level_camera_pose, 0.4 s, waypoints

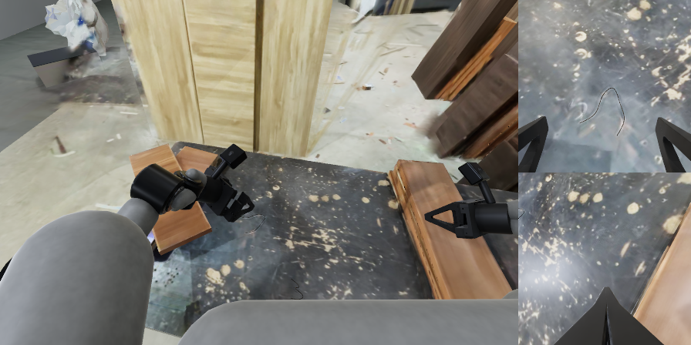R 380 480 327, -53 69 49, 84 38 39, 0. L -53 488 393, 55 73 40, 65 -7 -76, 88. Base. Camera 608, 0 72 70, 100 1 0
R595620332447569549584538539000 L487622348555573540565493424088 B500500500

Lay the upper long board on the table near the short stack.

R608621328451570552587539530000 L521622338563576517538489408090
